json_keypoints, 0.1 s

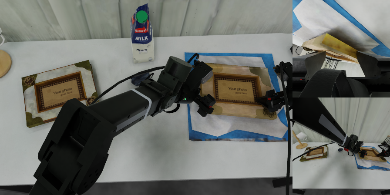R 480 -356 42, 37 43 -83, -37 88 29, 67. L 478 -165 50, 26 -73 -63, 77 55 -32, 67. Camera 152 -5 702, 44 3 -90, 3 -100 -2
{"right": {"points": [435.8, -407.4, 140.9, 495.8, -394.5, 29.1, 463.5, -318.1, 54.1]}, "left": {"points": [446.9, -77.9, 125.5, 511.6, -141.5, 35.7, 444.4, -189.4, 63.4]}}

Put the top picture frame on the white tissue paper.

{"right": {"points": [436.4, -389.6, 136.9, 497.7, -358.7, 29.7, 460.6, -289.4, 62.2]}, "left": {"points": [436.7, -95.0, 125.9, 493.1, -171.8, 41.3, 423.0, -209.6, 71.9]}}
